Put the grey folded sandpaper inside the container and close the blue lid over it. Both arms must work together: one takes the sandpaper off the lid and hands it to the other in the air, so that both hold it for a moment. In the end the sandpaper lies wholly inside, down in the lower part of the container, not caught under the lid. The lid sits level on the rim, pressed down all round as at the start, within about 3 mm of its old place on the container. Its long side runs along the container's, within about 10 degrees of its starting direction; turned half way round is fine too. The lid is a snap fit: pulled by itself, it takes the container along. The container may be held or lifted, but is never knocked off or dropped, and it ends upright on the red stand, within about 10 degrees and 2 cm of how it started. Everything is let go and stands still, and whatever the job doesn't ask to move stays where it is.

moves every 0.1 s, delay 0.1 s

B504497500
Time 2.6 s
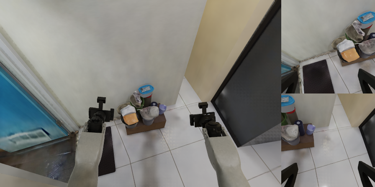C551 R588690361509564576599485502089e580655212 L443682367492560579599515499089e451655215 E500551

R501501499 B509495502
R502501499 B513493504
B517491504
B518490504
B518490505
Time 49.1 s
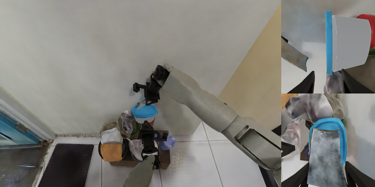C551 R503657362468595498496500600051e591616281 L503679340492517598501599483039e452650195 E500551

L494506519500503501500
L493504524500504500500e501503515
L491502521e502503512
L494502516
L501503512500501501500
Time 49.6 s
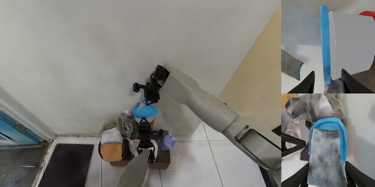C551 R503657362468595498496500600051e591616281 L500681347496518598500598482039e452650199 E500551

L502502510
L499500509
L499501508
L500501505501500500461
L500500503501500499461
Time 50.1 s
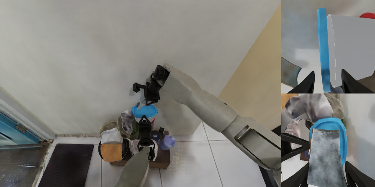C551 R503657362468595498496500600051e591616281 L501682350497518598499598482033e452650202 E500551

L500500502501500499475
L500500502500500500489
L500500502500500500489
L499499502501500500489
L499496501505500500490
L500493500510500500490
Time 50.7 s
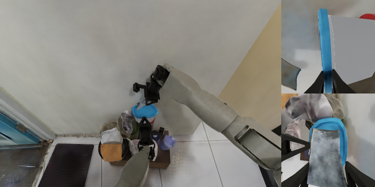C551 R503657362468595498496500600051e591616281 L501682350498517599499599483012e453650203 E500551

L500493499512500500490
L500496497511500500490
L501499498506500500490
L500504498
L500503499
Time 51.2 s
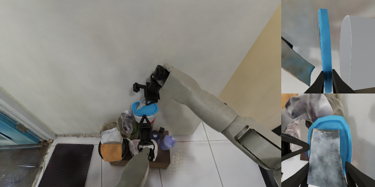C551 R503657362468595498496500600051e591616281 L501678351498500600499600500012e454650202 E500551

L499503499
L500503499
L500503499
L500502499
hold
L499502500
L500502500
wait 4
R499502500 L500502491497500500490
R499502500 L500502482493500500490
R497502500 L500501470492500500490
R497503501 L500502462493500501490
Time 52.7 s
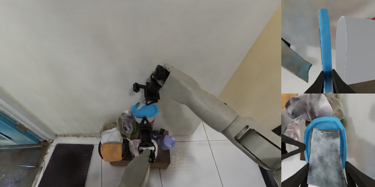C551 R503657362468595498496500600051e591616281 L502678346498508600500600492012e453650198 E500551

R497503501500501499500 L498504464494500501490
R498503501e499501501 L499504478497500500490e487499486
R496503500 L498503478
R497503500e498502500 L497500487e488499493
R498504499e499503499 L497497494e485500501
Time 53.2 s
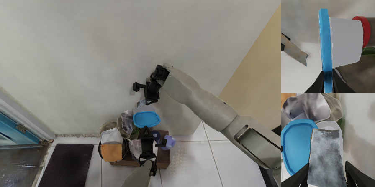C551 R503658363468595499497500600051e590616282 L502679334498514599501599486012e448648189 E500551

R497506499 L499502483
R497505500e498503499 L499501485e487499494
R498504499e499503499 L498499492e486500501
R498503499 L499502488
R498504499e499503499 L497500492e490500498
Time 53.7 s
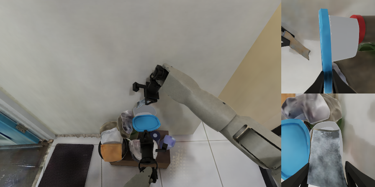C551 R503658363468595499498500600051e590616282 L503679327498515599501599485012e443647187 E500551

R498503499e499503499 L497498496e488500503
R498503499e500503499 L498501499e484501510
R498516499 L499502487
R498516499e497507495 L497498492e491499497
R499512497e498506496 L497498495e490500501
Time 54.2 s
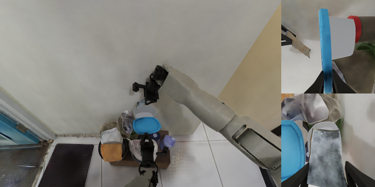C551 R502661364468595500498500600051e589617281 L502678324498514599501599486012e437647188 E500551

R499505497e500504497 L498502498e486500509
R499515499 L499501487
R499529500 L496498490
R498524499e494510493 L497497494e491500500
R499530495 L499502496
